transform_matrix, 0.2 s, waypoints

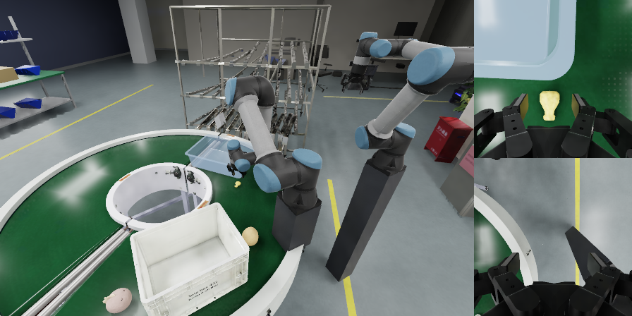R 329 -297 603, 2 0 -100, -68 -73 -2, 85. L 515 347 85, 19 -21 -96, -73 -68 0, 56. Camera -535 871 991, 75 -37 -55, -44 -90 0
right matrix: 0.734 -0.679 0.019 0.329 -0.679 -0.734 0.004 -0.297 0.011 -0.016 -1.000 0.603; gripper: 0.085
left matrix: 0.658 -0.729 0.188 0.515 -0.699 -0.685 -0.206 0.347 0.279 0.004 -0.960 0.085; gripper: 0.056

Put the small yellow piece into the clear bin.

right matrix: 0.734 -0.679 0.018 0.329 -0.679 -0.734 0.004 -0.297 0.011 -0.015 -1.000 0.603
left matrix: 0.659 -0.729 0.186 0.513 -0.699 -0.684 -0.206 0.349 0.277 0.006 -0.961 0.072
